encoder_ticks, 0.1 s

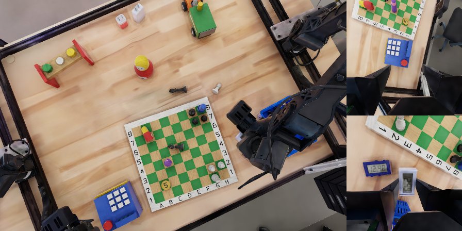R joints 37 101 63 -44 4 16, -189 -190 42, -1 16 -99, 93 35 5, 33. L joints -58 88 72 -64 -11 -70, -243 275 153, -6 -26 -96, -97 -20 11, 70. Camera -115 16 704, 10 -5 -99, -42 -91 0
2474,3198,2760,1549,2096,2229,33,1390,3047,2871,1320,1926,1256,70

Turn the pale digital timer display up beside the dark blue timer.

2457,3254,2822,1483,2061,2267,20,1386,3124,2932,1253,1942,1236,70
